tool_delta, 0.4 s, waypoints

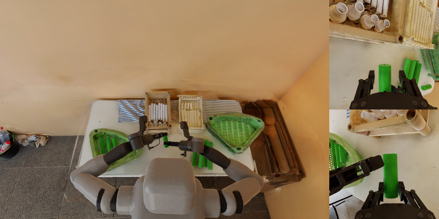R 29 1138 439, -58 75 33, 81 57 12, 27. L -3 1117 482, 51 74 44, 79 -61 11, 47. Camera 1259, 1 86 52, 100 -1 0

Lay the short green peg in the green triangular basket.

R500500500500500500479 L485499526501498499459
